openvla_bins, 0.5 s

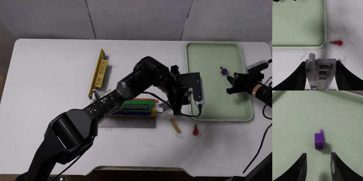R 406 -59 974, -35 -43 83, 90 -39 17, 29. L 163 22 771, 54 33 78, -1 92 -38, 36. Camera 929, 1 -37 -93

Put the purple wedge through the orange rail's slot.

121 119 145 129 127 126 76 128 128 128 128 128 128 0
